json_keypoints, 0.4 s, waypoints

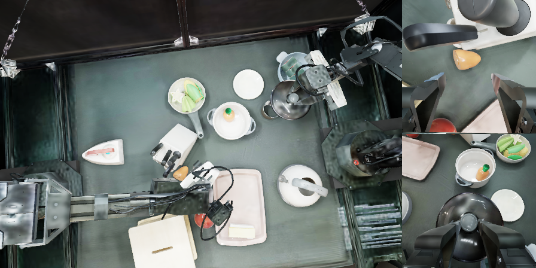R 175 -278 136, -16 55 -82, 96 26 -1, 26. L -5 46 71, 16 14 -98, 64 -77 0, 61. Camera 12 0 820, 14 -1 -99, -13 -99 -1
{"right": {"points": [194.0, -344.2, 233.9, 153.2, -283.6, 135.9, 197.3, -271.6, 135.7]}, "left": {"points": [-24.1, 29.8, 188.1, 21.3, 15.0, 70.7, -30.8, 77.6, 70.9]}}

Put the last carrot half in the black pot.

{"right": {"points": [194.0, -344.1, 233.9, 165.6, -280.2, 135.9, 184.9, -275.0, 135.8]}, "left": {"points": [-8.9, 40.8, 142.8, 36.8, 32.1, 24.8, -16.0, 95.3, 28.4]}}
